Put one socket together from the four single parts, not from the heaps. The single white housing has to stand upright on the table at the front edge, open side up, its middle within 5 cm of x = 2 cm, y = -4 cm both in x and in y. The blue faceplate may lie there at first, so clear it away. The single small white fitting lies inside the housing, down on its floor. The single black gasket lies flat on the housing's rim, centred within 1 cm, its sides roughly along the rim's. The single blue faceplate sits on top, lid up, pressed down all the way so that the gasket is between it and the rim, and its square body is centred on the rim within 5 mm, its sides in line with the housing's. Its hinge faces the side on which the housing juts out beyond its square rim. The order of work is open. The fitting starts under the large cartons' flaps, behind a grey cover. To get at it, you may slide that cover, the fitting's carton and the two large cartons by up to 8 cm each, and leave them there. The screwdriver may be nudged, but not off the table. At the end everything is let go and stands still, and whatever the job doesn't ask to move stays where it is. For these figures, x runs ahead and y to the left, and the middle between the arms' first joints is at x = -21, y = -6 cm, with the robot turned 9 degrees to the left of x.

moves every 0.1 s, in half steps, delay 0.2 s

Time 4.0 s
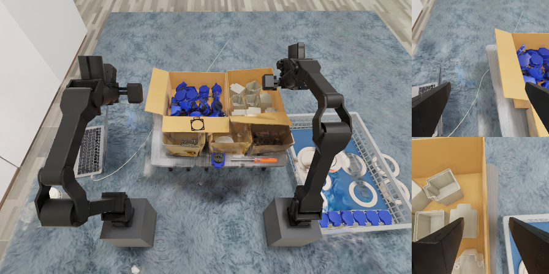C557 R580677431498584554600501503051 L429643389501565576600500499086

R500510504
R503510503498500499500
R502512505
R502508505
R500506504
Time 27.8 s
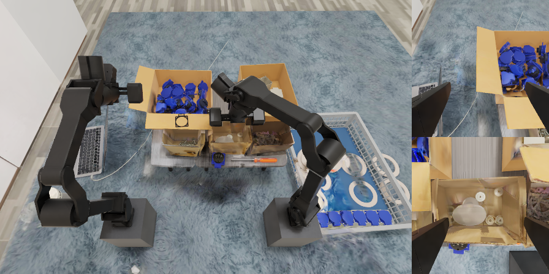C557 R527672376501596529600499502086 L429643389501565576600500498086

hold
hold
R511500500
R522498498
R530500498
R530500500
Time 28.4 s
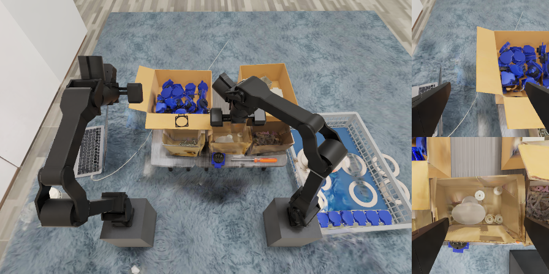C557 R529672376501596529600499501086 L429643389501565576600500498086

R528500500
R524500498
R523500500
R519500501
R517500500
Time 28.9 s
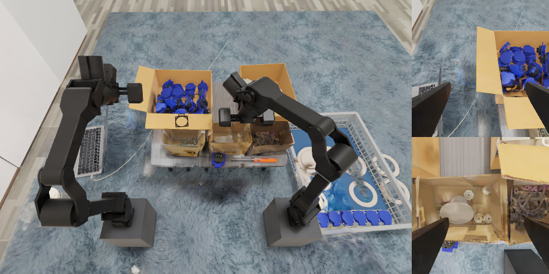C557 R536672375501596529600499501086 L429643389501565576600500498086

R515500499
R515502499
R515500499
R513500500
R511500500
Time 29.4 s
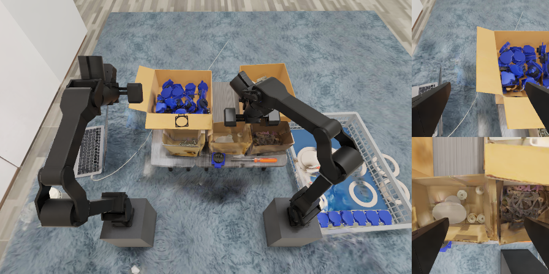C557 R540672375501596529600499501086 L429643389501565576600500498086

R509502499
R509500499
R508500501
R509500499
R509500499
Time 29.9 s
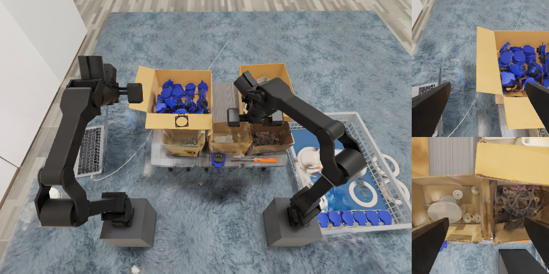C557 R542672375500596529600499501086 L429643389501565576600500498086

R508500501
R508500501
R509500499
R509500499
R508500501
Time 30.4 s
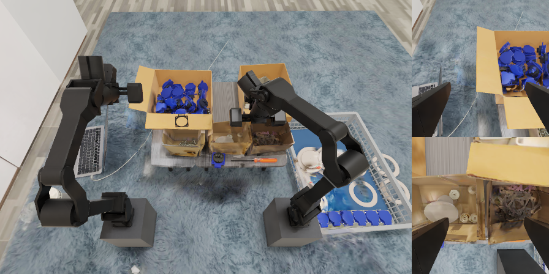C557 R545672375500596529600499501086 L429643389501565576600500498086

R504500500
hold
hold
hold
R489500502498490495500
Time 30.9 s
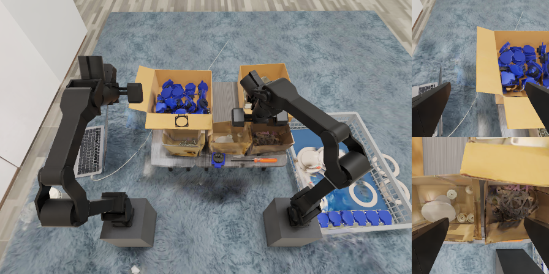C557 R546672375500596528600499502086 L429643389501565576600500498086

R477498504499482491500
R469496503499476491500
R480498501498484493500
R480498503498484493500
R477498504499482491500
R471496504499478491500
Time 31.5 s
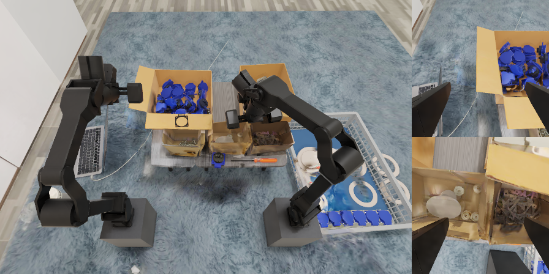C557 R541672376502596527599493516086 L429643389501565576600500498086

R480498503500484494500
R480498503498484493500
R476496502499480491500
R471494504499476491500
R480498501498484493500
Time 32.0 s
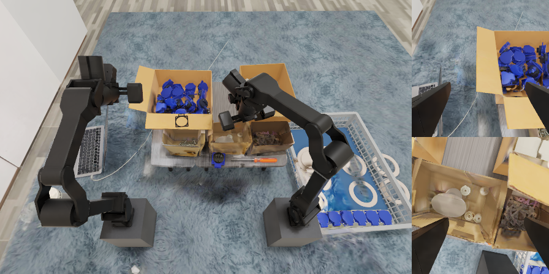C557 R534671377504596526594487533086 L429643389501565576600500498086

R480498503498484493500
R476498506499480491500
R471496509499476491500
R476496513500470489500
R480498518500466487500
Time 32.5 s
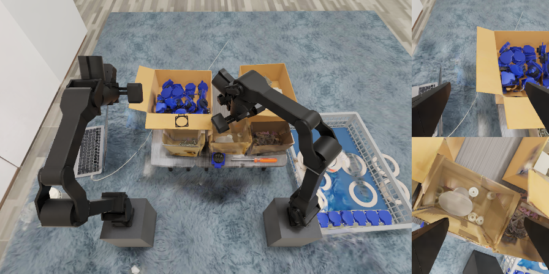C557 R528670378506596526585482549086 L429643389501565576600500498086

R487498523503462486500
R490498526504462489500
R496500528504462489500
R499498532504462489500
R499498519503478492500
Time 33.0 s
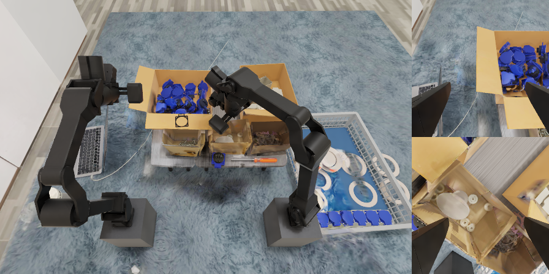C557 R525670383507596529564474572086 L429643389501565576600500498086

R499500519503478492500
R499500525505470491500
R499500519503476492500
R499498519503476492500
R499498525503470491500
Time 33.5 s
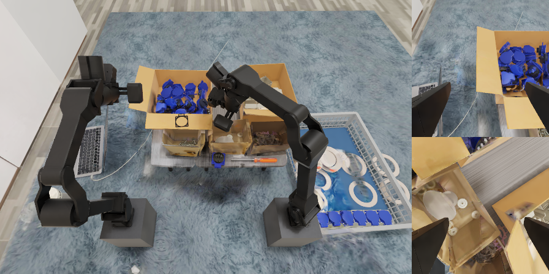C557 R526670389506594533542468585086 L429643389501565576600500498086

R499504527504462489500
R499506525504462489500
R498516518505468493500
R499524515505472498500
R500528513504476501500
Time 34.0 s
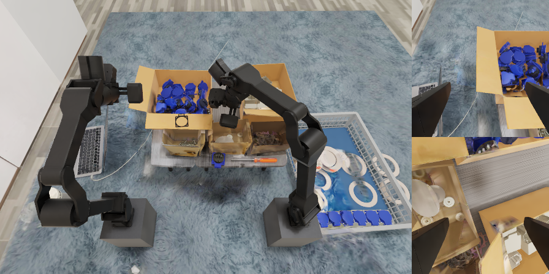C557 R525671395504593536515464592086 L429643389501565576600500498086

R499518508502484501500
R499518504502490501500
R499522502502492501500
R499526502502490501500
R499522502500492500500
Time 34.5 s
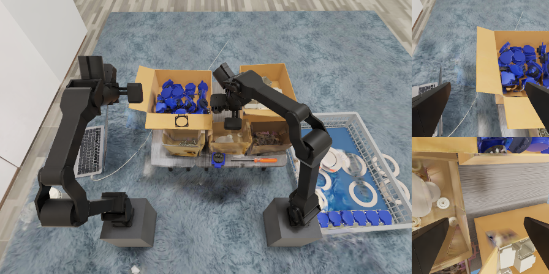C557 R525678397498593538504462593086 L429643389501565576600500498086

R500520500502492501500
R499518502501494503500
R499514502
R499512502
R500512500
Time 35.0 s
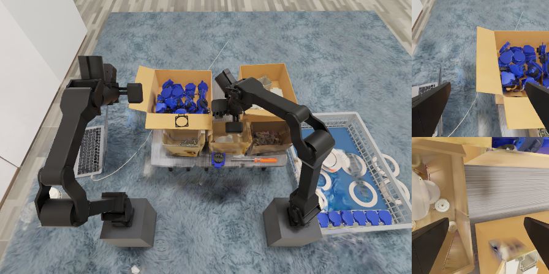C557 R525682397494592538498462592086 L429643389501565576600500498086

R500512500
R500512500
R502510501
R502510501
R500510500
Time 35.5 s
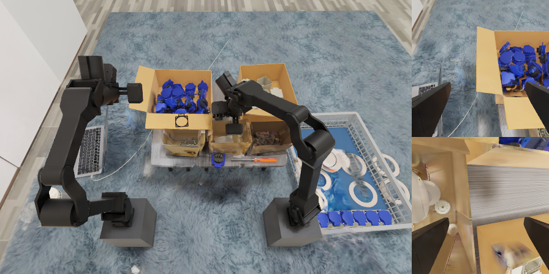C557 R525686397494592538498462593086 L429643389501565576600500498086

R497508501
R500508500
R502510501
R502510501
R500510500
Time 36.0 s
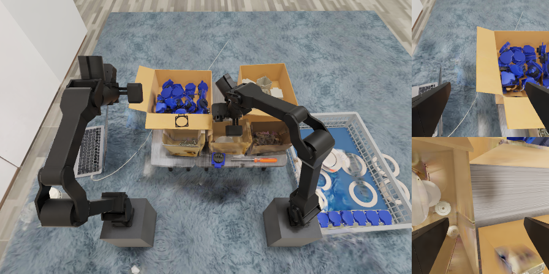C557 R526688397494592538498462592086 L429643389501565576600500498086

R498510499
R500510500
R500508500
hold
hold
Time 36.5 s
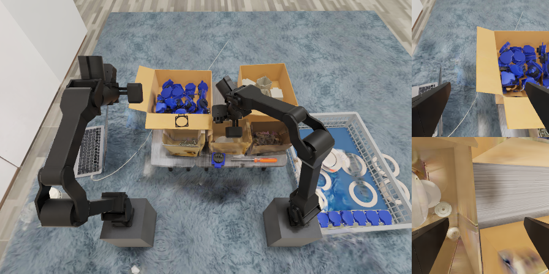C557 R526690397494592538499462592086 L429643389501565576600500498086

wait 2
R500504500
R500508500
R500510500
R500510500
R500506500
R502506501
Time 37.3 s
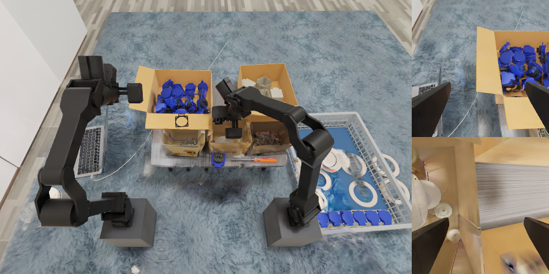C557 R526692397494592538499462592086 L429643389501565576600500498086

R501508503
R500510500
R500510500
R500506500
R500506500
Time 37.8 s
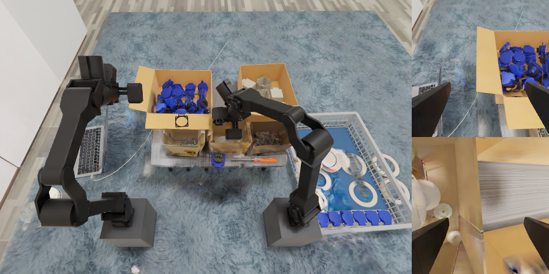C557 R526693397494592538499462592086 L429643389501565576600500498086

R499506502
R499508502
R499508502
R500508500
R500508500
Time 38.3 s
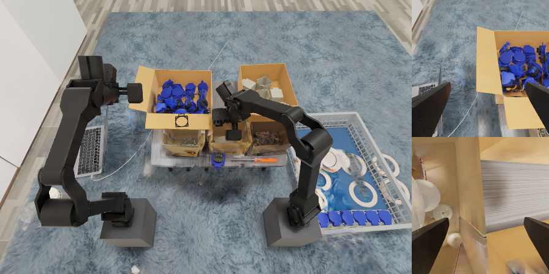C557 R526695397494592538499462592086 L429643389501565576600500498086

R500508500
R500508500
R499510502
R499506502
R500506500
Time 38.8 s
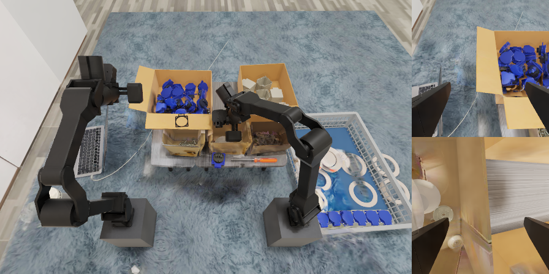C557 R526697397494592538499462592086 L429643389501565576600500498086

R500508500
R500508500
R500506500
R500506500
R500506500
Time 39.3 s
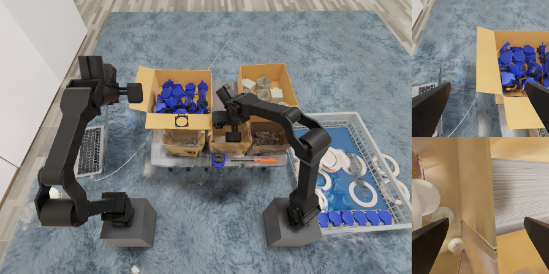C557 R526699397494592538499462592086 L429643389501565576600500498086

R497508501
R500508500
R500508500
R500508500
R500508500
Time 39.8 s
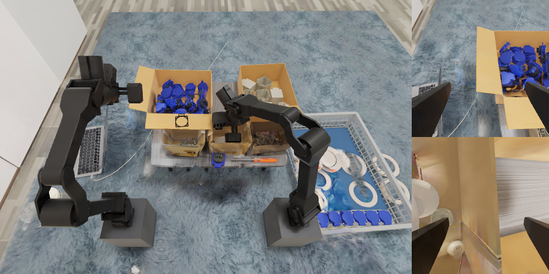C557 R526700397494592538499462592086 L429643389501565576600500498086

R500506500
R500506500
R500508500
R498508499
R500500500
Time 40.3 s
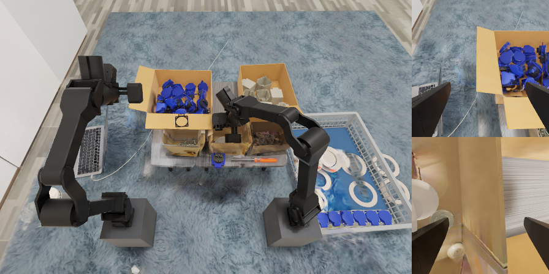C557 R526702397494592538499462592086 L429643389501565576600500498086

R500500500
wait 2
R501502498501500498500
R507504498500500496500
R509504499498500493500
R509502499498500493500
R509504499498502493500
R509502499498502493500
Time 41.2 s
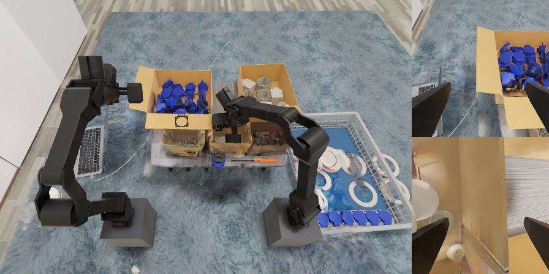C557 R527702397497593538497462593086 L429643389501565576600500498086

R510502497498502493500
R507504498
hold
hold
hold
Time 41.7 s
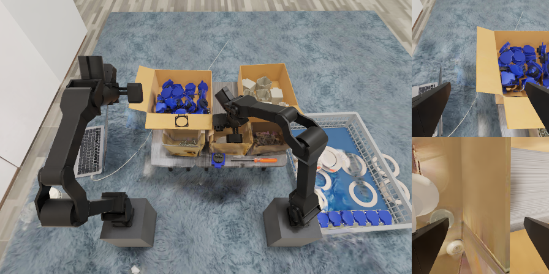C557 R528702397500593537497463593086 L429643389501565576600500498086

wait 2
R504500500500502496500
R507500498498502493500
R511498500498502493500
R509500499498502493500
R509500499498502493500
R509500499498502493500
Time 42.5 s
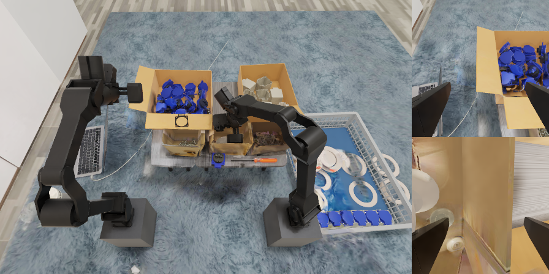C557 R530702396504593536496464593086 L429643389501565576600500498086

R508500501498502493500
R508500501498502493500
R504498500
hold
hold
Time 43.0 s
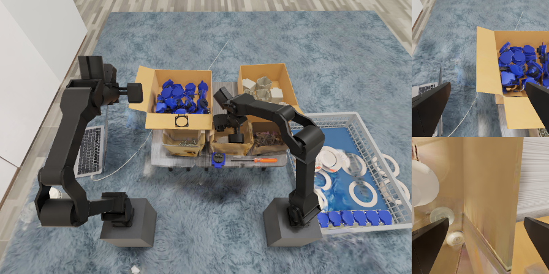C557 R532702396510593535496466594086 L429643389501565576600500498086

hold
R496496500503496503500
R489492500504492508500
R487494500503492510500
R487494501503494510500
R489496502505496508500
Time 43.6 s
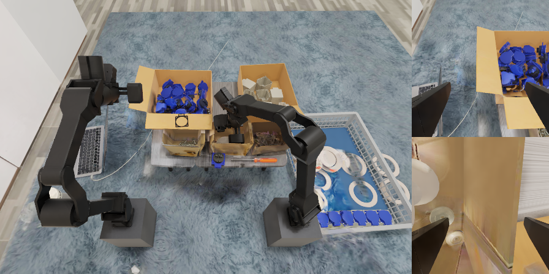C557 R531702396506593536494464593086 L429643389501565576600500498086

R491498501504498506500
R492500499501496503500
R492500499500494500500
R494500500
R496500499
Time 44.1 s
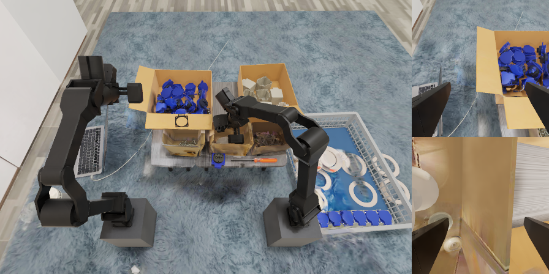C557 R530702396502593538493462592086 L429643389501565576600500498086

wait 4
R497500501
R498502499
hold
R500500500
hold
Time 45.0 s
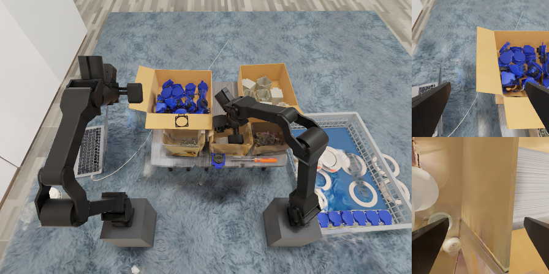C557 R529702396501592538492462592086 L429643389501565576600500498086

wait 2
R504502500499502497500
R509502499498504495500
R511502498496506492500
R512502496495508492500
R509500499498504495500
R509500499498504495500
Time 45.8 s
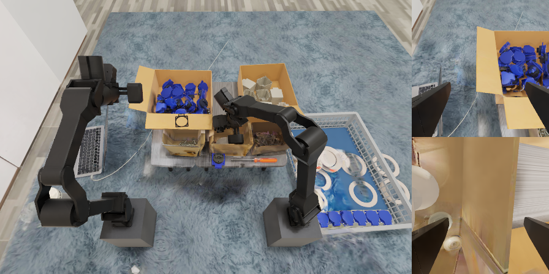C557 R531702396506593536494465593086 L429643389501565576600500498086

R510502497496506492500
R509502499498506493500
R508502496498506493500
R510502497498506493500
R510500497498504495500
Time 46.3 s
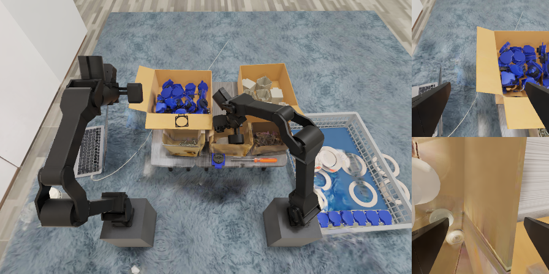C557 R532702395512593534495467594086 L429643389501565576600500498086

R509502499496502494500
R510502497495502492500
R508502496496502492500
R508502496496500492500
R508502496494498493500
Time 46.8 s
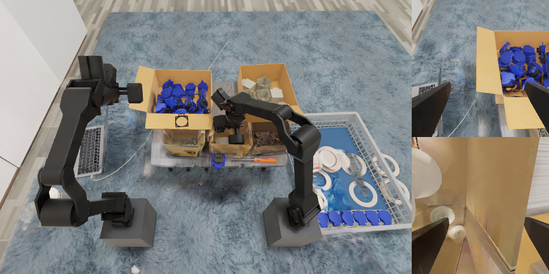C557 R534702394518594530495470595086 L429643389501565576600500498086

R507502498493498495500
R504502500
hold
hold
hold
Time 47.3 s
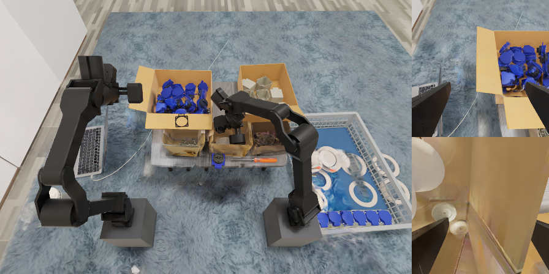C557 R535703394520594527494473596086 L429643389501565576600500498086

R497494501503500499500
R495488502504498501500
R490490503506496507500
R490492505507496511500
R488496504507498511500
R489496502505498510500
R491496501503498510500
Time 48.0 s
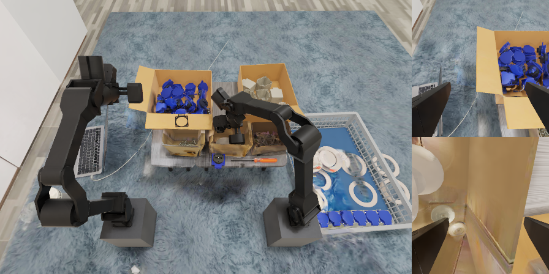C557 R533701394515594531493469595086 L429643389501565576600500498086

R490498503503498510500
R490498503505500510500
R490498503505500510500
R490496503505500510500
R489498502505500510500
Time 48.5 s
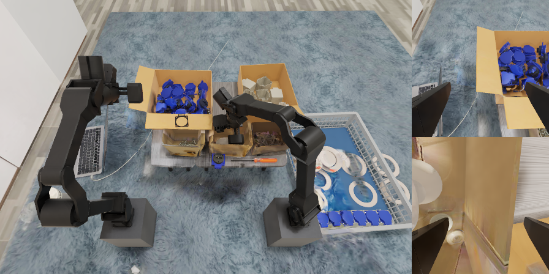C557 R531701395507594534495466594086 L429643389501565576600500498086

R490498503504500508500
R490500503504500508500
R493502502505500508500
R493502502505500508500
R496500500502500505500
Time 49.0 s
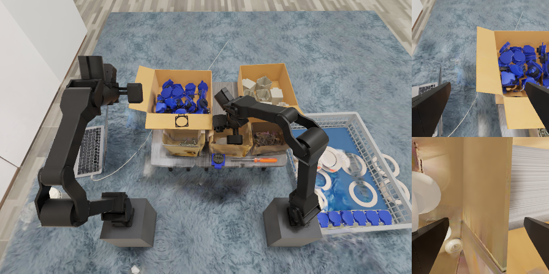C557 R529702395500593538498462593086 L429643389501565576600500498086

hold
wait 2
R500500500
R499502497
R500504496
R500504496501502498500
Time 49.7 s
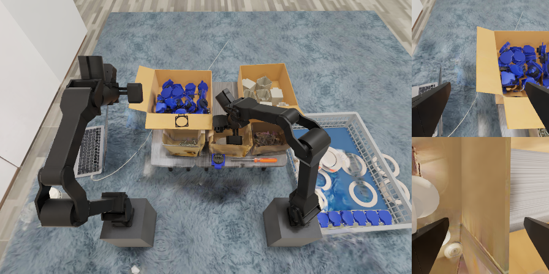C557 R528702395498592538499462592086 L429643389501565576600500498086

hold
R500500500
hold
hold
hold
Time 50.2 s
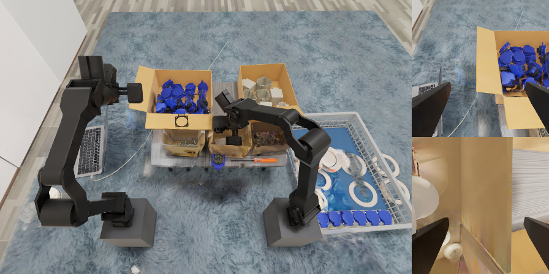C557 R528702395499592539499461592086 L429643389501565576600500498086

R503500499499502497500
R507500498496502494500
R507500498496502494500
R507502498494502493500
R508502496494504493500
R505500498496502494500
R507502498496502494500
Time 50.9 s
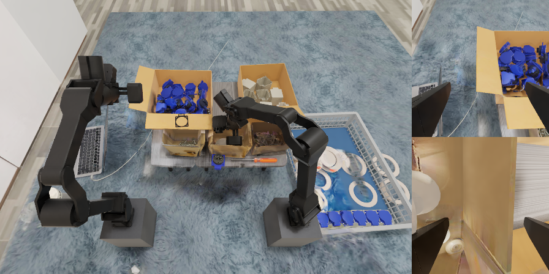C557 R530703394504594535499465594086 L429643389501565576600500498086

R509500499496502492500
R507502498496502494500
R505502498496500494500
R507502498495500492500
R507502498496500494500
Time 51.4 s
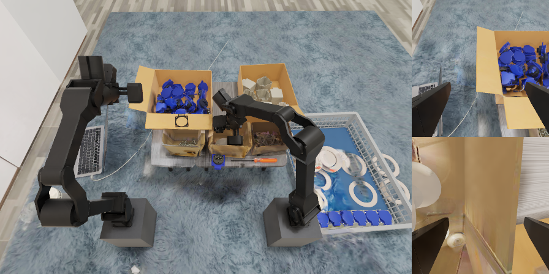C557 R531703394509594532499468595086 L429643389501565576600500498086

R503500497
hold
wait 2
R497500501502500501500
R492500504503500503500
R493500502
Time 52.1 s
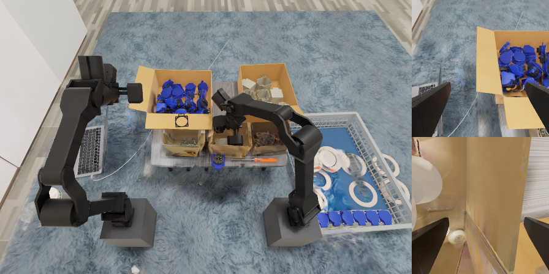C557 R532703393512594531498470595086 L429643389501565576600500498086

R496502500502498501500
R496502500504498501500
R501504498500500500500
R506504496496502494500
R506504496496502494500
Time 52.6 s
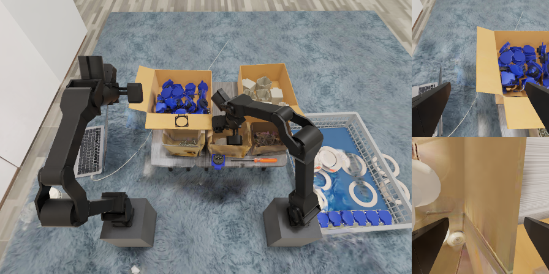C557 R531703394510594533498467594086 L429643389501565576600500498086

R500500500500500500500
R500500500500500500500
hold
hold
hold
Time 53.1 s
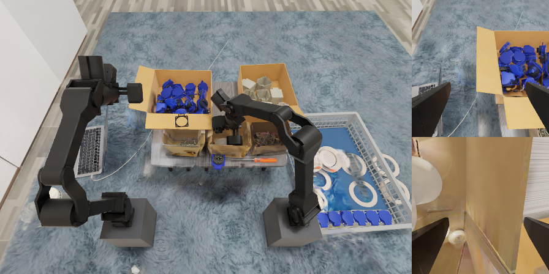C557 R531703393512594531498469595086 L429643389501565576600500498086

hold
R500496500
R499490502499500502500
R495492502500498504500
R489496500502496507500
R492500499504498508500
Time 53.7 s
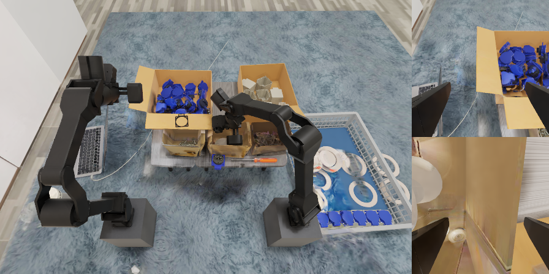C557 R531702394511594531498469595086 L429643389501565576600500498086

R494504498
R496506499
R500504500
hold
hold
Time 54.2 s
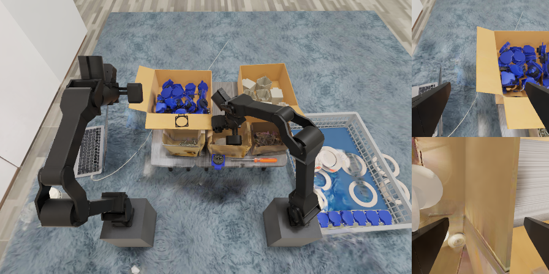C557 R530702394508594533498467594086 L429643389501565576600500498086

hold
R501504498
R501504498
R500504500
R500504500
R498504499
R500500500
R500500500
R501500498
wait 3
